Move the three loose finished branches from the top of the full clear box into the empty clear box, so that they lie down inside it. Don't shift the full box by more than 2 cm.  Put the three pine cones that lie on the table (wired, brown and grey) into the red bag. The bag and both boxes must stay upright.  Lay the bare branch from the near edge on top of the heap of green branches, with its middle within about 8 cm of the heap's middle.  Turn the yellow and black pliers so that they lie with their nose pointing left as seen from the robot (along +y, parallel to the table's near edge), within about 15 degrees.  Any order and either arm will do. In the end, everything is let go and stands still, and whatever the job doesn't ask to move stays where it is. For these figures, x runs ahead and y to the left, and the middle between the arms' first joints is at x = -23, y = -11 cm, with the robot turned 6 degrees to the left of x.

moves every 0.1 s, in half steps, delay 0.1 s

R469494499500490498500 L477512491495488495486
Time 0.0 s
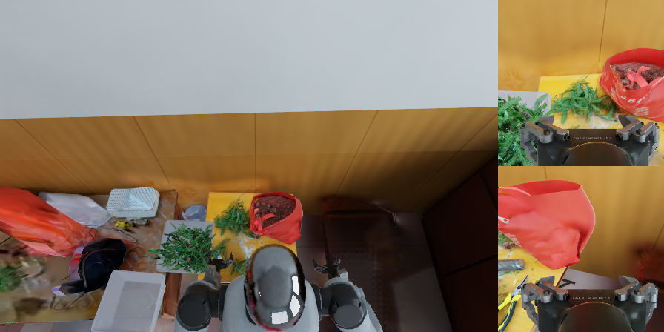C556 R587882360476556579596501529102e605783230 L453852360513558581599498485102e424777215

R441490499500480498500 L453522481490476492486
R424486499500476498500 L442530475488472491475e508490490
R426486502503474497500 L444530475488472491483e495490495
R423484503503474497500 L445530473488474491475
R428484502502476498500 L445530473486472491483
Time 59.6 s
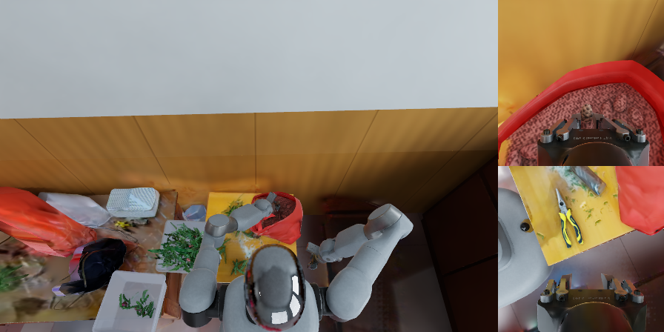C556 R570887350484598508543500590048e622731344 L534886444536579550581500442020e453774354

Le497510493
L500502498e497510493
L501506496
L498504498
hold
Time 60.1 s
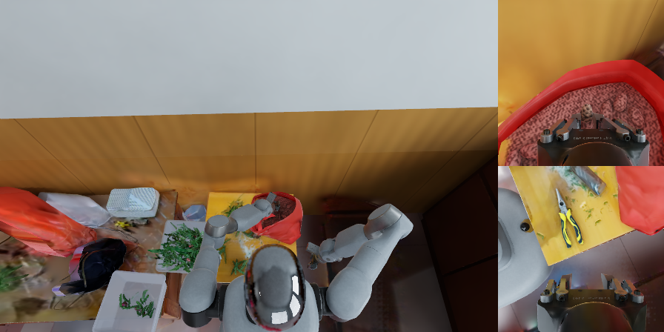C556 R570887350484598508543500590048e622731344 L534886444536579550581500442020e453775354

hold
hold
hold
hold
L500500500500500500516
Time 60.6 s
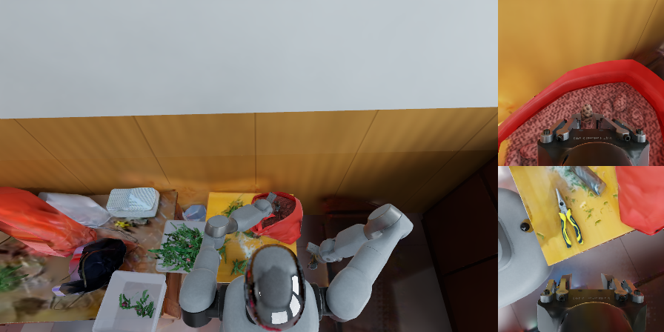C556 R570887350484598508543500590048e622731344 L534886444536579550581500442020e453775354

L500500500500500500516
L500500500500500500513
hold
hold
hold
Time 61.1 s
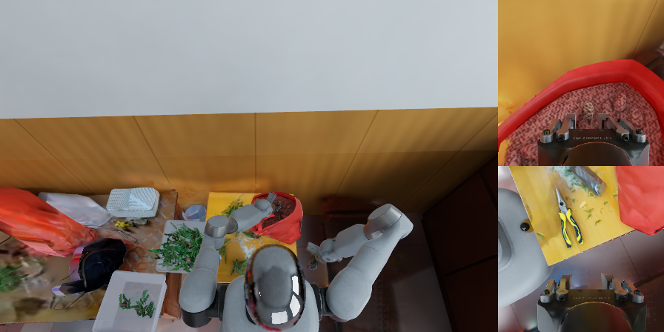C556 R570887350484598508543500590048e622731344 L534886444536579550581500442034e451775354

hold
L487458483
L476418468
L481394459
L496396444499506496500
L489426438498506498500
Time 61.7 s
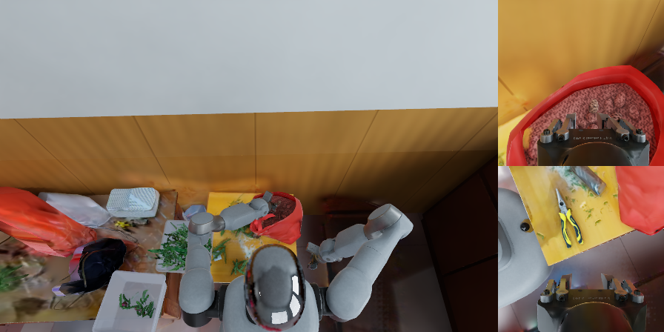C556 R570887350484598508543500590048e622731344 L527872438534580550582501443034e435770355

L480446444498504500500
L489472459
L486480462498504502500
L474486451497504503500
L463492445497502503500
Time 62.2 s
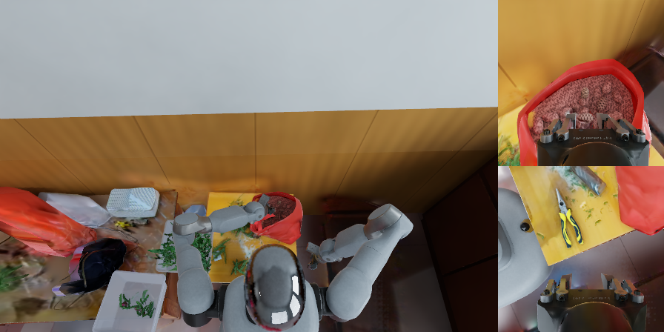C556 R570887350484598508543500590048e622731344 L521863426534581548581501441034e420765353

L466496439495504503500
L467502437495504505500e462472494
L464502441495504505500e464470496
L466498443497504503500
L461500444495502503500
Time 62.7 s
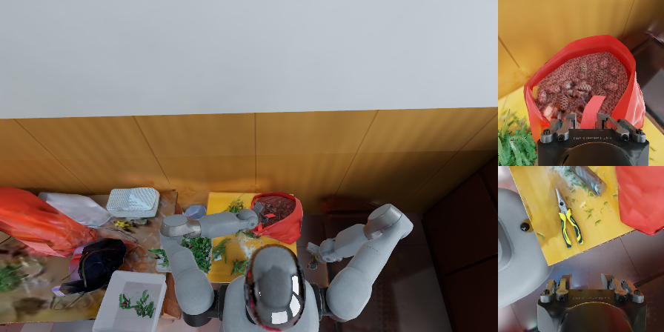C556 R570887350484598508543500590048e622731344 L509863411531584544579502439034e409760349

L466504439495504505500
L466508441495504505500e472478490
L466514439495504505500e475478492
L463514447495504505500
L467518445495504503500
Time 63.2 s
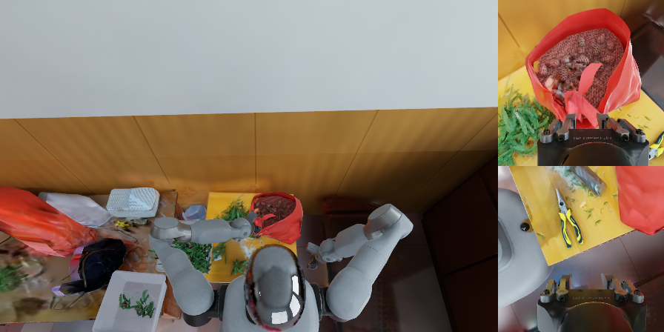C556 R570887350484598508543500590048e622731344 L500866396528588539577503437034e401757345

L467522447495502505500
L468530442495502505505
L469532446495504505505
L467538447495502505506e491496494
L470538450495502505500e495496497
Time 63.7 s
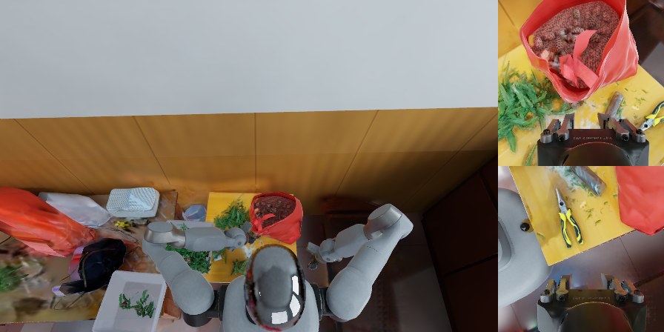C556 R570887350484598508543500590048e622731344 L491873382525590535576504435039e396757341

L472542453495504505505
L473544457495502503500
L469550454495502505505
L468548458495502505500
L471548457495502505505
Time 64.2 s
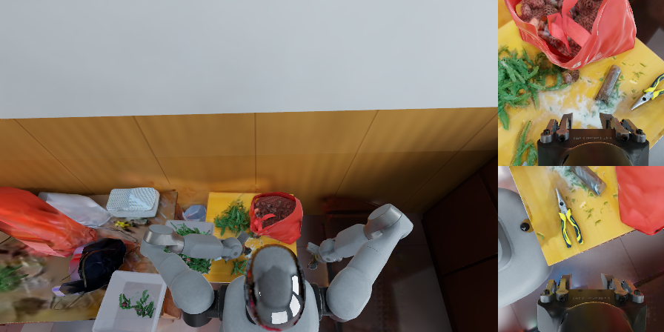C556 R570887350484598508543500590048e622731344 L485884371523593530574504432046e395759339

L471548457495502505500
L471548457495502505505
L470548459497502505500
L481530475
L485526476497500503500
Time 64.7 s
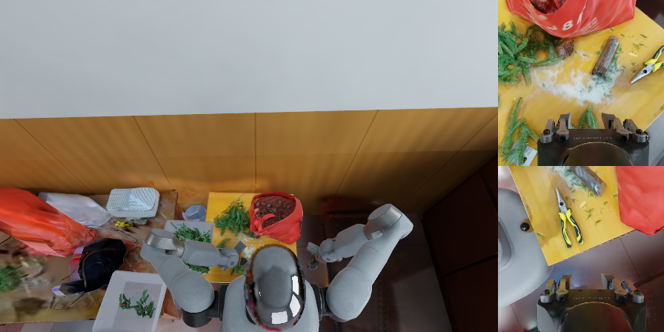C556 R570887350484598508543500590048e622731344 L478895360519595526572504431051e395763337

L486528480497500503500
L481532473
L489518487
L490514488498500502506
L490514490498502502506
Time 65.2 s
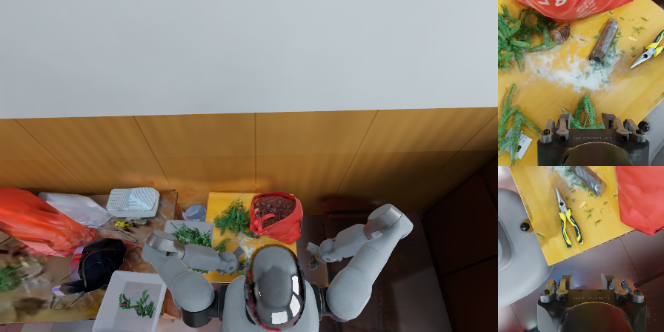C556 R570887350484598508543500590048e622731344 L475900356518595524572505431053e396765336

L491516486
L492514488
L494514490500500502500
L494512492
L494512490
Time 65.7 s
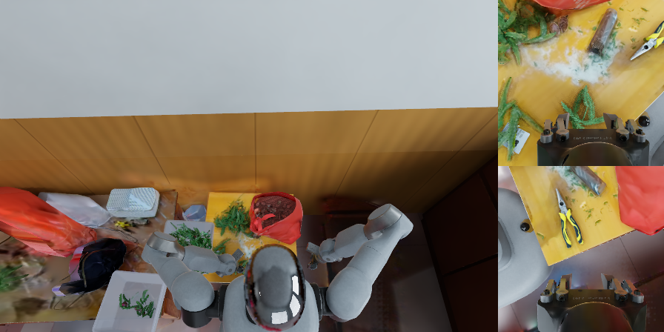C556 R570887350484598508543500590048e622731344 L474903353517596523571505430057e396766336

L492512492498500502500
L495508497
L500502502
hold
hold
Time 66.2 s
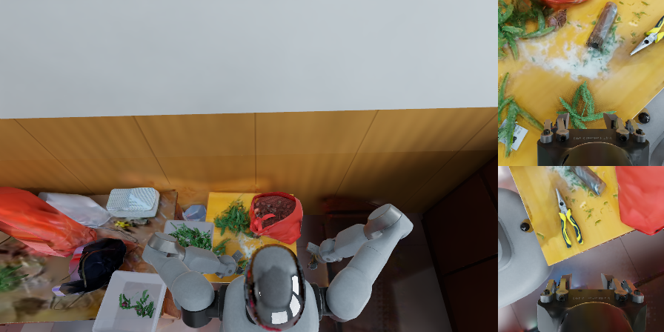C556 R570887350484598508543500590048e622731344 L473905352516596522571505430057e397767336

L509522514502506502500
L518546529503512503500
L514560528502508502500
L501566523
L500554516
L499540514e519528490
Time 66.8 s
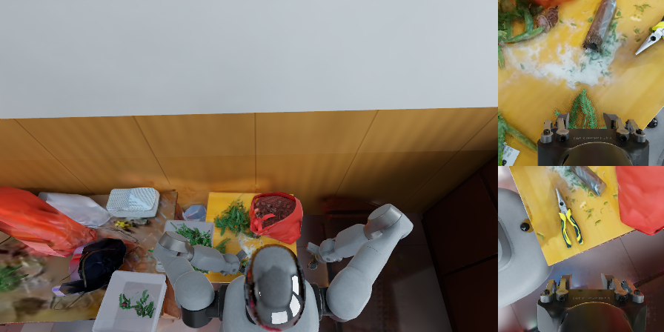C556 R570887350484598508543500590048e622731344 L477918356516596522567506426057e405773338

L498520510502500500460e504516491
L497508503502500500460
L500502502500500500460
L500500500500500500466
L500500502500500500467
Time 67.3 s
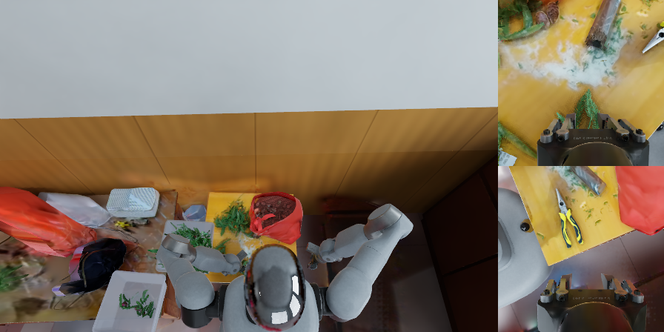C556 R570887350484598508543500590048e622731344 L477920358516596523567506426035e407776337

L500500502500500500467
L499478506
L498456510
L498442516
L503440513
L505464507
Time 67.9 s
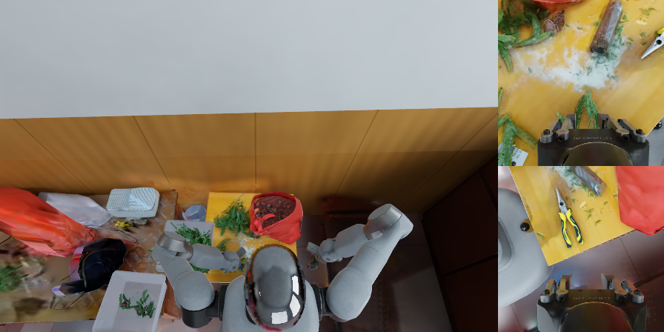C556 R570887350484598508543500590048e622731344 L476911360516596523567507426035e403771338

L505488503
hold
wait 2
L490472524500494498490
L478444551501490496490
L478436573503488497490
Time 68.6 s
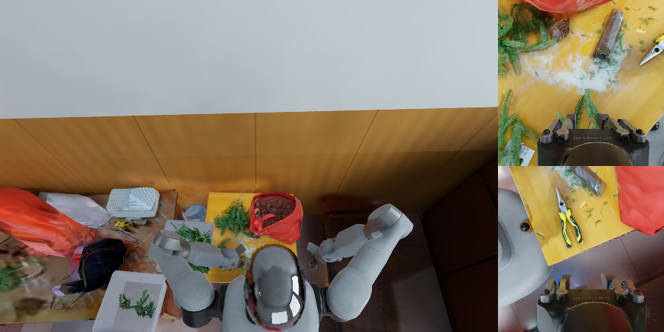C556 R570887350484598508543500590048e622731344 L474906363516596523569506428035e400767339

L485442568501488496490
L491458566501488496490
L490468572501488496490
L493480570501490496490
L491484576502490498490
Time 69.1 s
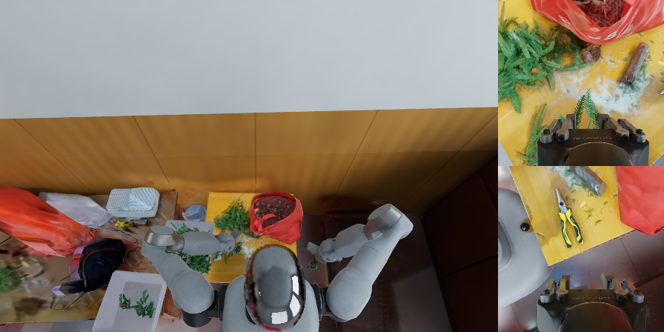C556 R570887350484598508543500590048e622731344 L471894381517595525577503436035e396760340

L496492573500490498490
L499494576503490497490
L495496577502490498490
L496498573500490498490e529492527
L499496578502488498490e531492527
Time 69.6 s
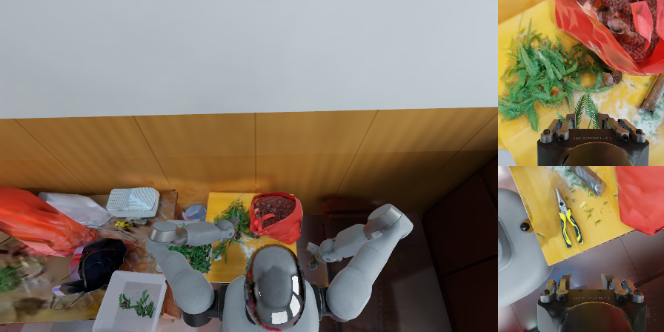C556 R570887350484598508543500590048e622731344 L471893398518595526582500443035e401759344

L493498578502490498490
L496500573500490498490
L493498578502488498490
L497502575502490498490
L494510572502490498490
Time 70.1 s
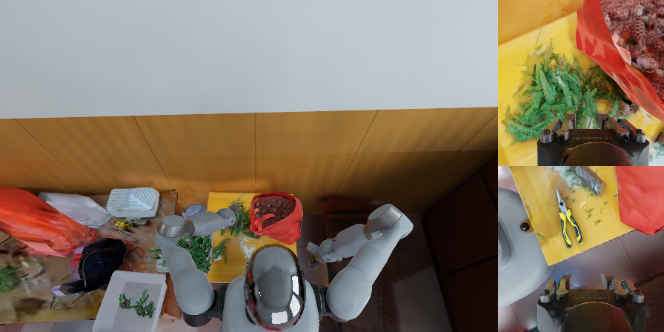C556 R570887350484598508543500590048e622731344 L472893416517594528587499450035e409760350

L494508546502494500490
L493522529e533504516
L501534525500498500490e543510518
L499530531500496500490
L491516523
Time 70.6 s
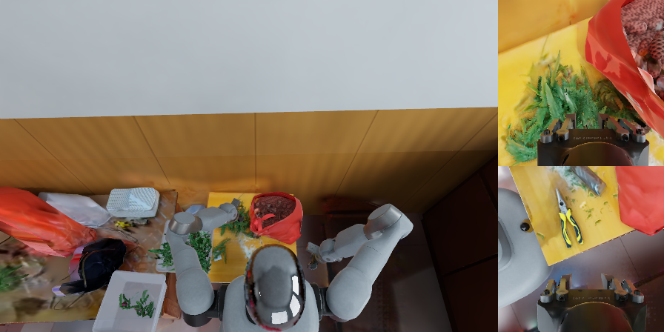C556 R570887350484598508543500590048e622731344 L473898424517594529588498453035e418762353

L492518510
L499520506
L501522504
L498518508
L498516508
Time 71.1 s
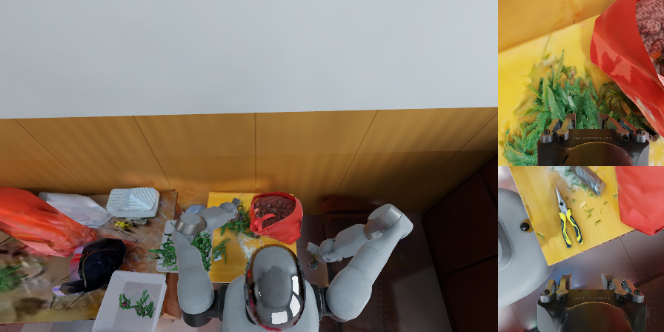C556 R570887350484598508543500590048e622731344 L473903427517594529589498454035e423766354

L499514506
L499516504e519502506
L499514504e519500506
L499506504
L499500506
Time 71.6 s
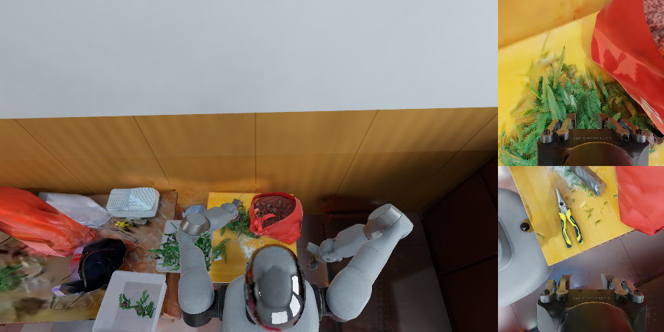C556 R570887350484598508543500590048e622731344 L473906428516594529589499454035e427767354

hold
hold
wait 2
L500500500502500500519
L500500500502500500519
L498500498500502500516
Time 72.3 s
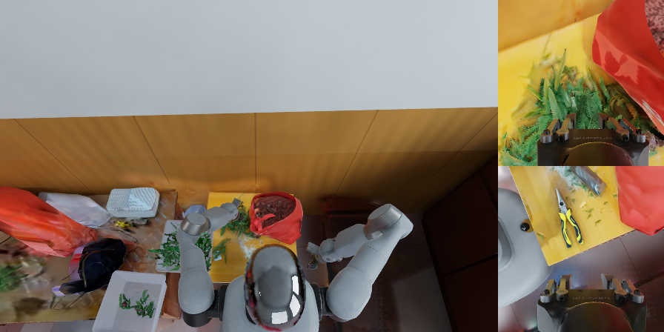C556 R570887350484598508543500590048e622731344 L473906428516594529589499454047e427767354

L496500501500500500505
L496500501
hold
hold
L496458483
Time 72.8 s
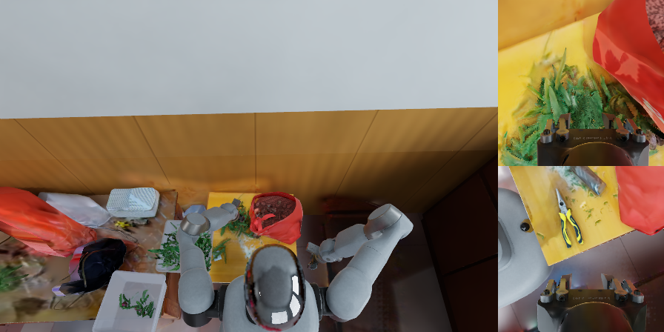C556 R570887350484598508543500590048e622731344 L473906428516594529589499454052e424765354

L489418467500502498500
L506430448505504495500
L529468427508508492500
L535500409506510491500
L524508419508506494500
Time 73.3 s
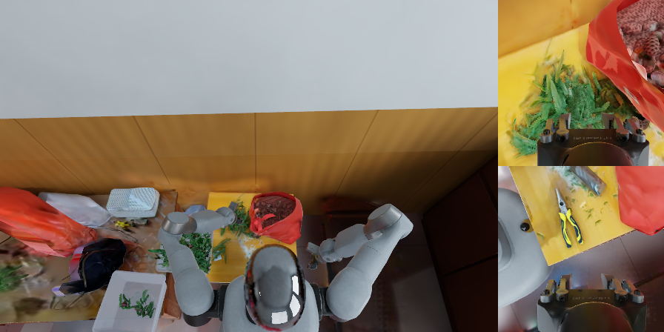C556 R570887350484598508543500590048e622731344 L472894417520591535588500452052e409759350

L526512422508506492500
L526514422508508492500e465524463
L524518428510506494500e473530463
L536518430510504492500
L548522443510506490494
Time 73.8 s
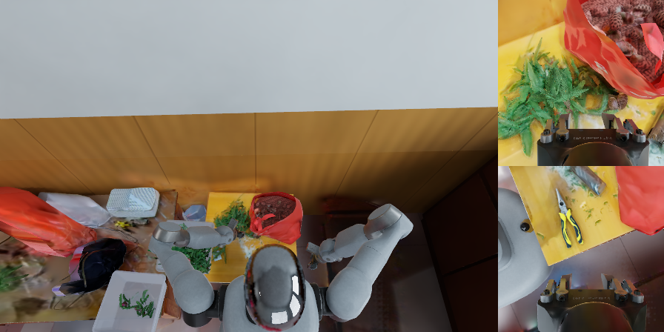C556 R570887350484598508543500590048e622731344 L478897400527586544585500448052e403763343

L548528451512508492494
L548532468510506494490
L543528481507504495493
L532522495507502497495
L517516498e508522490
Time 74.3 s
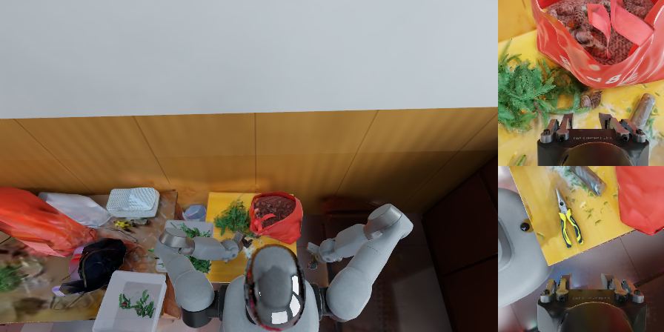C556 R570887350484598508543500590048e622731344 L490903393534580549583499444041e407771341

L513514499502502498493e507520489
L514512501505502497493
L517512498504502499495
L517512496
L513510497502500498500
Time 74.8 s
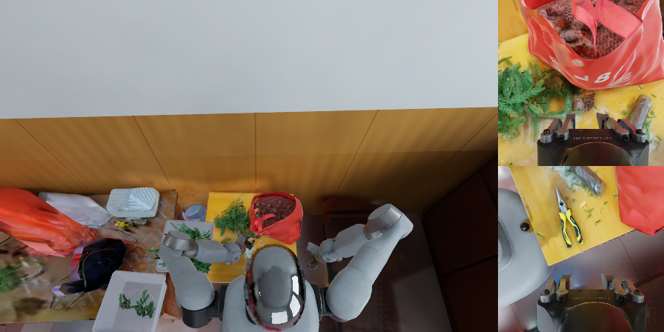C556 R570887350484598508543500590048e622731344 L494906393536578551582500442034e409775340

L511508498
L511510496502502498500
L513508499
L505508497
L502504498
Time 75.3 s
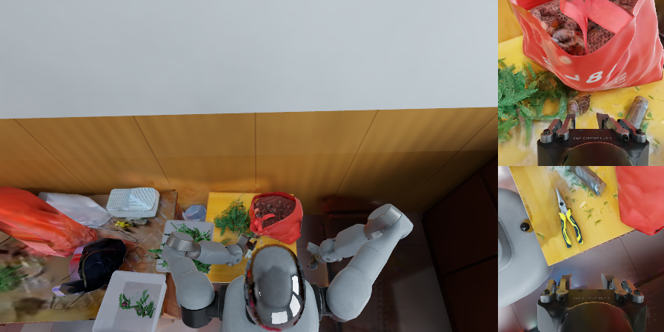C556 R570887350484598508543500590048e622731344 L496907393537577552581500442034e413778340

hold
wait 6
L511520515
L524540530
L524548540
L517548545
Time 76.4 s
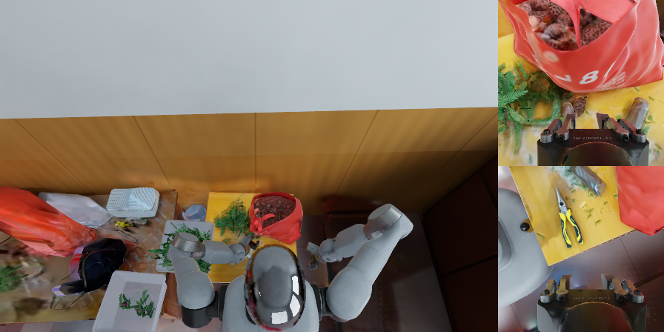C556 R570887350484598508543500590048e622731344 L502914396539577551581499441034e419782340

L506538538
L504528530
L497516516502498502467
L497506505500498500467
L495500503500498500478
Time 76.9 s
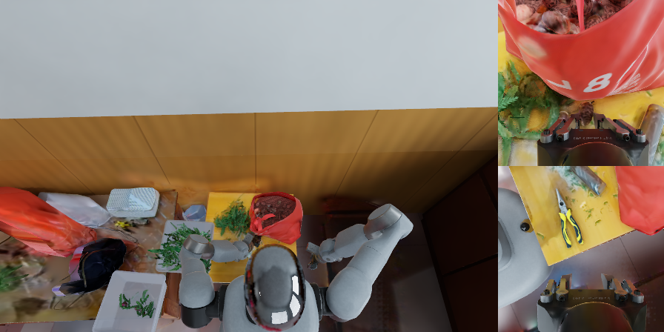C556 R570887350484598508543500590048e622731344 L504920401538577552581500441023e427786339

L495500503500500500478
L498500502500500500478
L486480489
L477462476
L480452469e436474492
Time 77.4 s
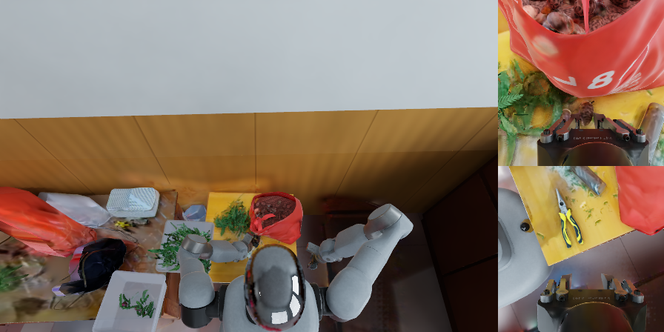C556 R570887350484598508543500590048e622731344 L499917400537577553582501443023e423785339

L492448463e441476489
L501468476
L508488490
L508494500
L503496503
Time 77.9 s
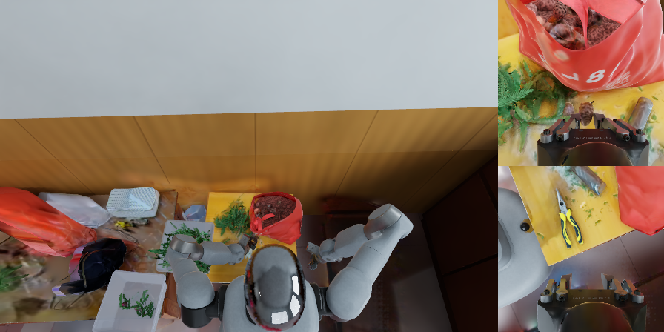C556 R570887350484598508543500590048e622731344 L498911395537577552581500442023e414781338

L503496503
hold
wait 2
L485466476
L467432454
L464414441
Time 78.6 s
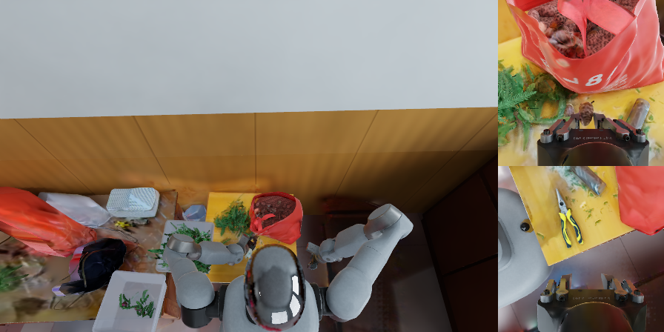C556 R570887350484598508543500590048e622731344 L495906393537576553582501442023e410778337

L479408438
L492398453496502499490e429452470
L498392465e436454467
L513382487
L518386494
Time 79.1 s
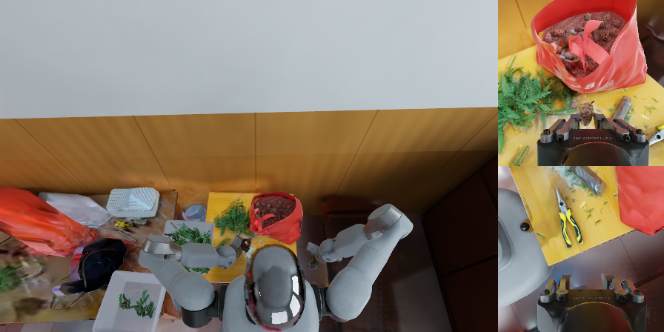C556 R570887350484598508543500590048e622731344 L489879382536578551581501442023e392764332

L528398521
L536414541
L539442556e513498515
L538466560e522512519
L530490558498498502490
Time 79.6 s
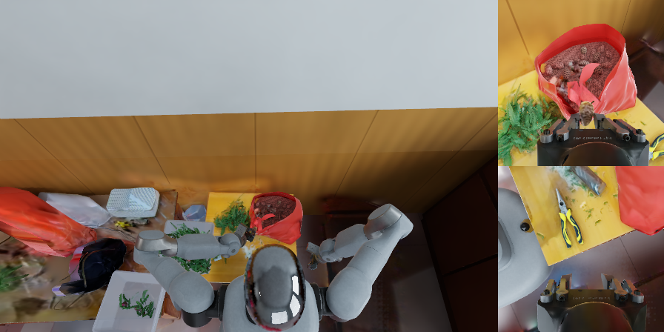C556 R570887350484598508543500590048e622731344 L496861391537577551581500441023e390758334

L527500561
L528500568
L526504567
L526502567e536516522
L526502567e538516523
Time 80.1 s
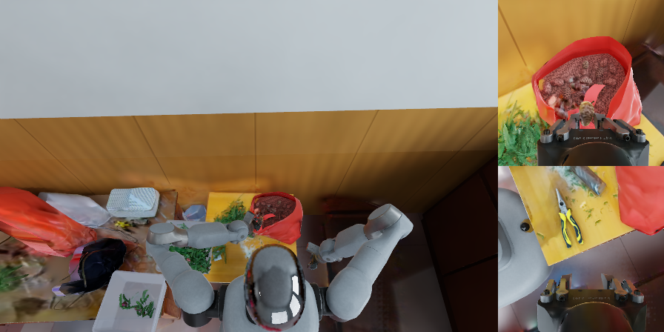C556 R570887350484598508543500590048e622731344 L506859408537578551581500441023e400761343

L524506565
L525506563
L524502569
L524506567
L522516564
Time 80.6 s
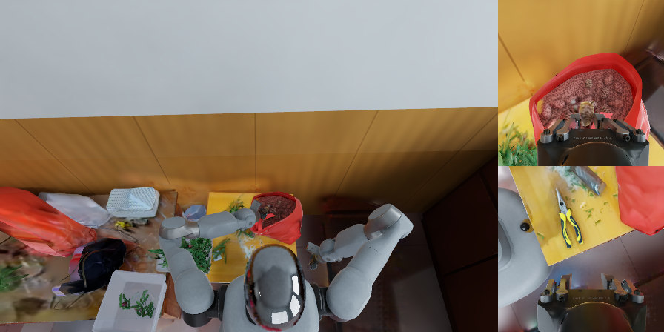C556 R570887350484598508543500590048e622731344 L514860421537578550581500441023e411763349

L523522563498498502490
L520536558
L516542557
L508556545
L504566536
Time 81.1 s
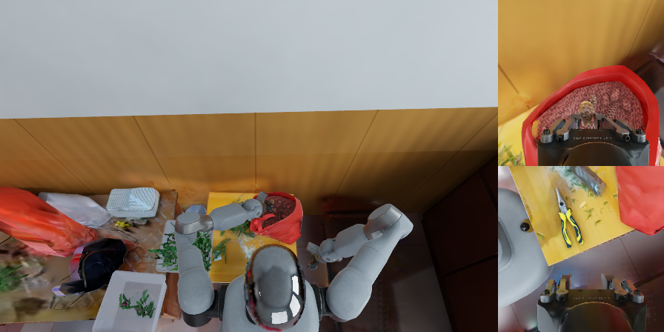C556 R570887350484598508543500590048e622731344 L522867435537578550581499441023e425766354

L502566527
L499556524
L496546518
L493528511
L496522509
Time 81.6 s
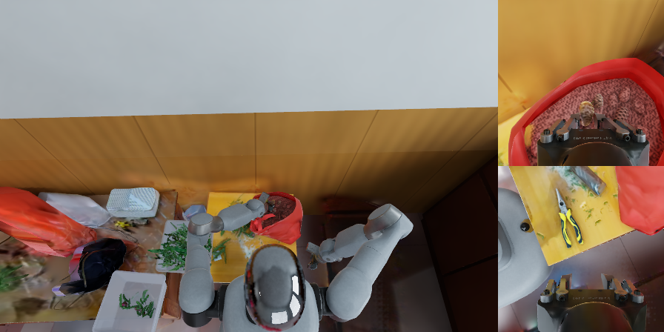C556 R570887350484598508543500590048e622731344 L524879441536579550581499442023e436771355

L500524508
L501526506
L497522505
L497518505
L499518504
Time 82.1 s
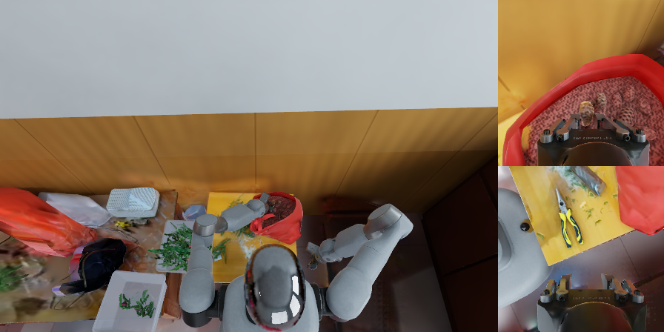C556 R570887350484598508543500590048e622731344 L525884443536579550581500442023e441773354

L499520504
L497518503
L495512503
L496508499
L498504500
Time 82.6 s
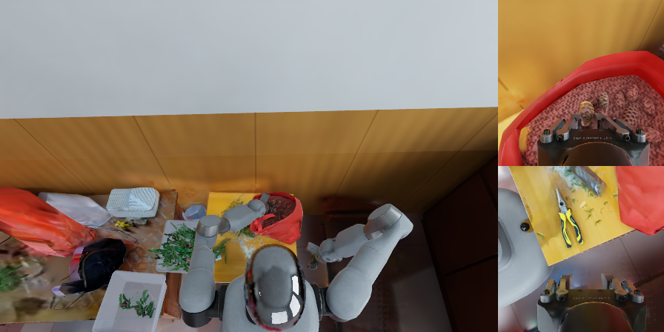C556 R570887350484598508543500590048e622731344 L526886444536579550581500442023e444774354

L498504498
L498504498e497510493
L498504498
L497504497
L496502501
L498502502
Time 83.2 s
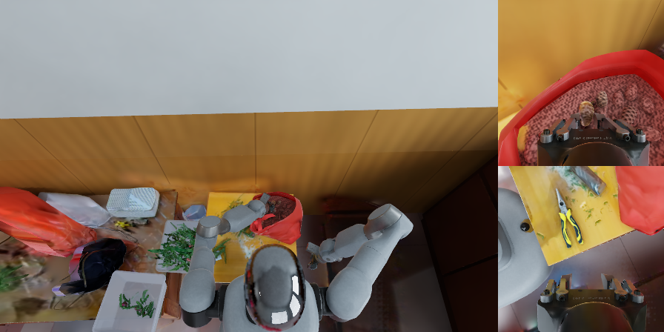C556 R570887350484598508543500590048e622731344 L526887443536579550581499442023e444775353

L500500502
hold
hold
hold
hold
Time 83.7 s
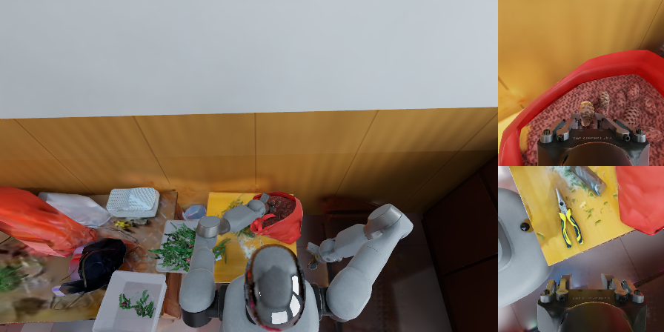C556 R570887350484598508543500590048e622731344 L525887444536579550581500442023e444775353

L500500498500500500514
L500500498500500500513
L500500498500500500510
hold
hold
hold
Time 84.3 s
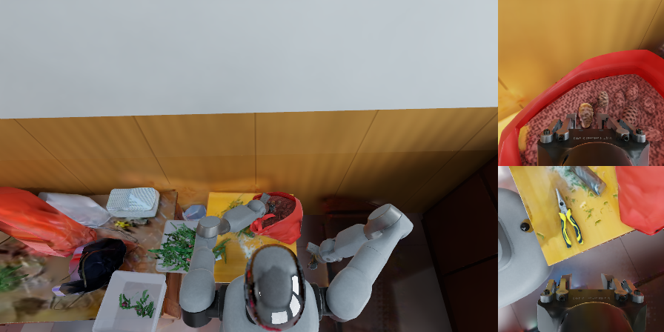C556 R570887350484598508543500590048e622731344 L526887443536579550581500442034e440774353

hold
L487460485
L476418468
L482394461
L497396448501504496500
L492422437
L483442437
